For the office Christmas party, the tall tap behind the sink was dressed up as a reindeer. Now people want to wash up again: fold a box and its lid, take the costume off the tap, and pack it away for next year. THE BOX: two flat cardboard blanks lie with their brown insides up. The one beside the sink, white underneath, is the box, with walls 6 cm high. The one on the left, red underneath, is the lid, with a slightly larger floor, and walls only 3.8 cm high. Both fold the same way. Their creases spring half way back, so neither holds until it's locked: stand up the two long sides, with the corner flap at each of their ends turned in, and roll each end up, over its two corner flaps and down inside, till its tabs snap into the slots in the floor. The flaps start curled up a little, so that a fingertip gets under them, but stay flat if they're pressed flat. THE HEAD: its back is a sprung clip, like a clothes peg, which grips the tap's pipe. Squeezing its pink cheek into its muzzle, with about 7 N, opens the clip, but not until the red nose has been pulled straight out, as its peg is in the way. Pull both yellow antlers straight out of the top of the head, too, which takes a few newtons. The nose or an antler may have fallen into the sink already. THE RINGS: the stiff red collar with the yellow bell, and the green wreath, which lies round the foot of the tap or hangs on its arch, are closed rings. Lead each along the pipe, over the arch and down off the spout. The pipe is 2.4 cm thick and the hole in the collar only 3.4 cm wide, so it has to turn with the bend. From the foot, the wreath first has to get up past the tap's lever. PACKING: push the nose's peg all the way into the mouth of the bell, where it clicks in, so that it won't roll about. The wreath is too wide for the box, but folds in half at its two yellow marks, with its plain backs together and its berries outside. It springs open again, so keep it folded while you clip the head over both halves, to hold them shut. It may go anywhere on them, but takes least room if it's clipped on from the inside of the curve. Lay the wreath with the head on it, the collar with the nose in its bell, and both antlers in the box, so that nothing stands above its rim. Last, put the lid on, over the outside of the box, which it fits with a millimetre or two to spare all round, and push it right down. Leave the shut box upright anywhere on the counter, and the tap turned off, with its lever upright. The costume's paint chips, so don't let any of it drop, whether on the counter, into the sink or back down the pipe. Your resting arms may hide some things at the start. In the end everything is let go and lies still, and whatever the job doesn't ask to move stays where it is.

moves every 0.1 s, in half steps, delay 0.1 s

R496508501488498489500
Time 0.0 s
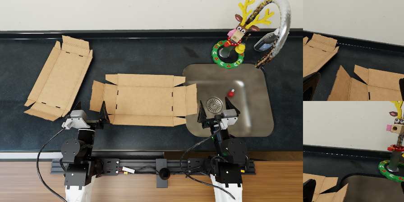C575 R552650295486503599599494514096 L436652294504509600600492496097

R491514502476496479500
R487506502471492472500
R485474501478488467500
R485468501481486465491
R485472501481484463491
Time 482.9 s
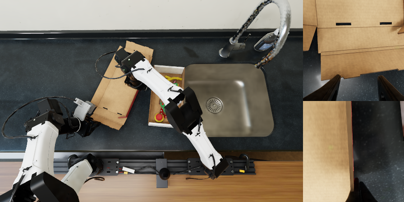C575 R478690322499600500593501464002 L428681278548586519578469445052

R502504498 L461478523542540484506
R502504498 L475486523543530499500
R502504498 L483494521545520509500
R502504498 L490504520544512515500
R502504498 L500510510541506517500
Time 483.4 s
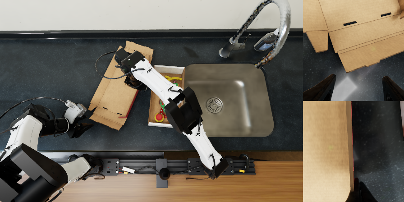C575 R478690322499600500593501464002 L422683280553581525566480428058

R502504498 L507506507538504516500
R502502498 L507502507532502513500
R502504498 L507500507527500510500
R502502498 L504490509522500504500
R502504498 L502480511518500502500
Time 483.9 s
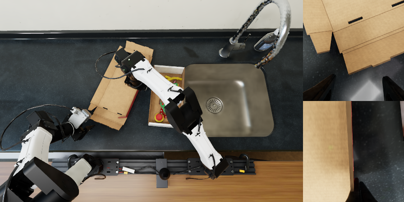C575 R478690322499600500593501464002 L422687280542582538565502424058

R502504498 L502484511515500497500
R502504498 L505492507509500494500
R502502498 L507494506508500491500
R502504498 L507492506508500491500
R502502498 L507492506507500493500
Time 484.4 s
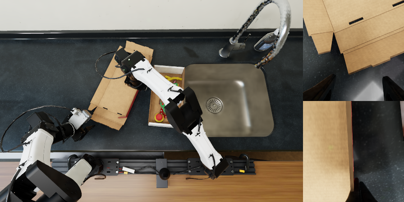C575 R478690322499600500593501464002 L422687280541582540565505424058

R502502498 L507490507507500493500
R502504498 L505490507507500493500
R502504498 L505490507507500493500
R502504498 L505490507507500493500
R502504498 L505490507507500493500
R502504498 L505490507507500493500
R502502498 L505492505507500493500
R502504498 L503494505505500495500
R502504498 L502496502
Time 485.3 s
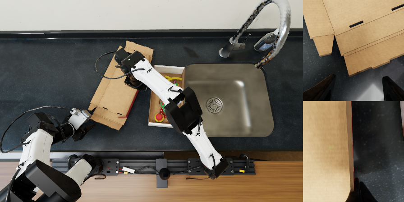C575 R478690322499600500593501464002 L422686280543580542565506424058

R502502498
R502504498
R502502498
R502504498
R502504498
R502502498
R504504499 L500510502500498498500
R502504498 L500522502501496496500
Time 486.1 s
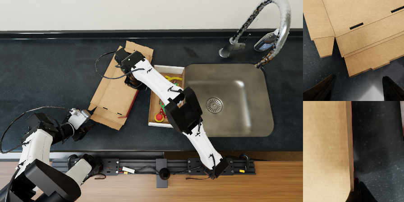C575 R478690322499600500593501464002 L422686281543579543565506424058

R502502498 L502534500501494494500
R502502498 L507538495500492492500
R502504498 L507526493498494491500
R502504498 L507512493497494493500
R502502498 L509504508502498500500
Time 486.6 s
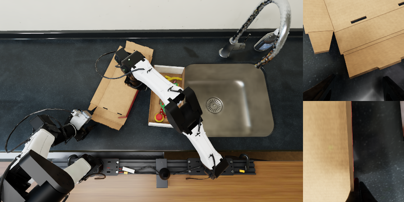C575 R478690322499600500593501464002 L422691281544577545567505426058

R502502498 L510502518505500505500
R502504498 L513500525507502506500
R502504498 L517498528509504506500
R502504498 L517498528509504506500
R502504498 L517498526507502507500
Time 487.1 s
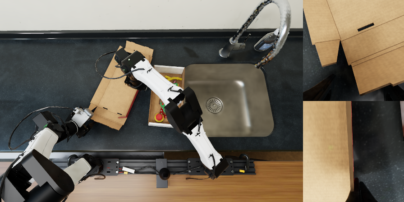C575 R478690322499600500593501464002 L422692286542576550565513425058

R502504498 L518492522500508502500
R502502498 L514486521493514496500
R502502498 L508478528490516500500
R502504498 L505472538493516507500
R502504498 L485476534489500516500
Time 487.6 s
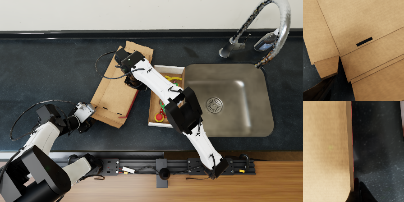C575 R478690322499600500593501464002 L426690290546577544559510420058

R502504498 L468488526483482521500
R502504498 L468494518484478517500
R502502498 L467496514484474517508
R502504498 L464492515486474518508
R502504498 L464490515486474520505
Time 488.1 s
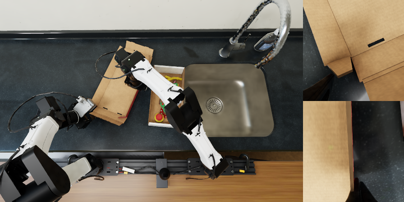C575 R478690322499600500593501464002 L423689293539584539564506423063

R502504498 L468488516490478518500
R502502498 L476490516483490513500
R502504498 L483492515476500509500
R502504498 L486498520470508508500
R502504498 L488504518468512508500
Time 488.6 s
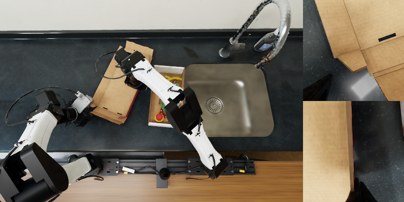C575 R478690322499600500593501464002 L420689293533590529568498427066

R502504498 L488504518469514510500
R502502498 L486506518469516510500
R502502498 L487502516482512510500
R502502498 L487502514494508511500
R502502498 L490498510500506510500
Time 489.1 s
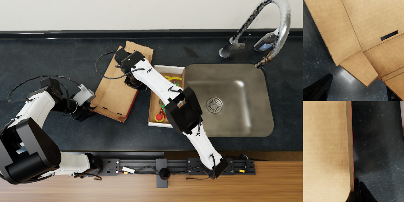C575 R478690322499600500593501464002 L420690295535593507563482424066

R502504498 L492496509500504508500
R502504498 L494496509500504508500
R502504498 L494496509500504508500
R502502498 L494496509500504508500
R502504498 L494496509500504508500
R502504498 L494496509500504508500
R502502498 L494496509501504506500
R502504498 L496496509501504506500
R502504498 L496496509501504506500
R502504498 L496496509501504506500
R502504498 L496496509501504506500
R502502498 L496496509501504506500
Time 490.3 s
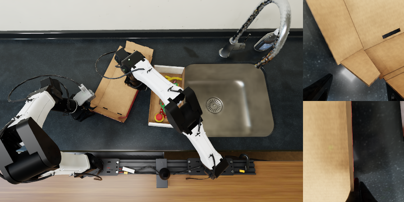C575 R478690322499600500593501464002 L419690295534594507563483424066

R502502498 L494496507499502506500
R502502498 L495498505
R502504498
R502502498
R502504498
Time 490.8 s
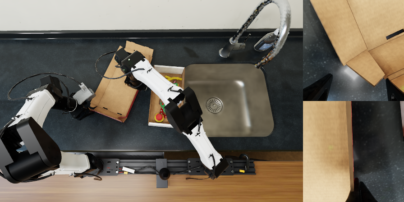C575 R478690322499600500593501464002 L418690296532595507562485423066

R502504498
R502504498 L504502503498510502500
R502504498 L507502506498518502500
R502502498 L509504508497526504500
R502502498 L509504508497530504500
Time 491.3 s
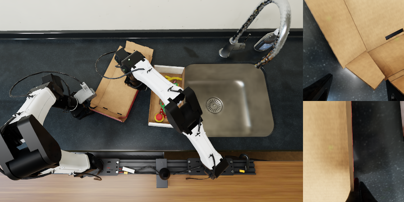C575 R478690322499600500593501464002 L419690297531595502557484419066

R502504498 L511500504501530504500
R502504498 L514498501507528507500
R502504498 L517496497511528508500
R502502498 L517494495513526509500
R502504498 L523488488522524511500
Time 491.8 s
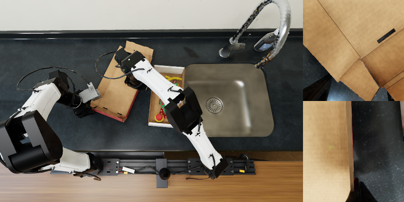C575 R478690322499600500593501464002 L422690298527596498542486410066

R502502498 L528486483530522512500
R502502498 L526486481525518507500
R502504498 L533490478514512501500
L535496479508508500500
L537498477505506497500
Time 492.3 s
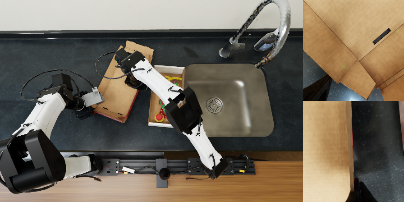C575 R479690322500600500593500464002 L423688297517598510535503406066

L537498477505504497500
L537500477503502495500
L540502475503502495500
L537504477502502492500
L535506479500502490500
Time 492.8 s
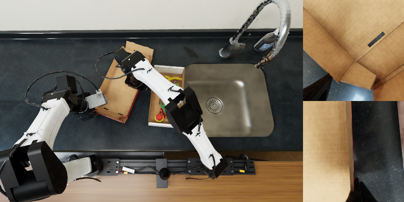C575 R479690321500600500594500465002 L425687296512598513534509406066

L531508480498504489500
L529508479498504487500
L529508479498504487500
L529508479498504487500
L529508479498504487500
L529508479498504487500
L529508479497504487500
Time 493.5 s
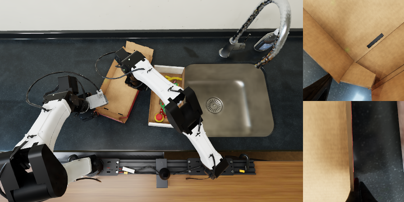C575 R479690321500600500594500465002 L426687296511598514534510407066

L528508483497504487500
L524508484496504489500
R498502498 L524508484496504489500
L522508484496504489500
R498504498 L519508486496502491500
